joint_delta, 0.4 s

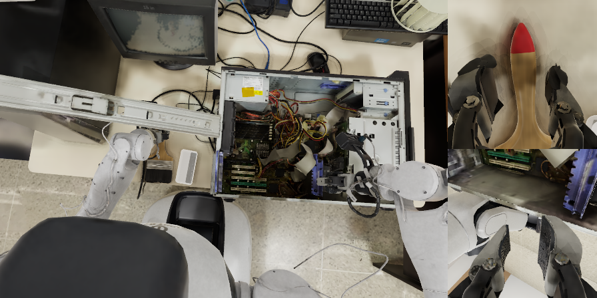R joints -47 20 46 -108 41 -3 79, 262 -393 274, -2 50 -87, 3 -86 -50, 27. L joints 79 -83 -68 -99 77 21 -73, 408 137 18, 39 -11 -92, -2 -99 12, 44. Camera 228 -113 1025, 13 1 -99, 9 -100 1

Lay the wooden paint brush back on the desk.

R500500500500500500500499 L497513514512482513520501
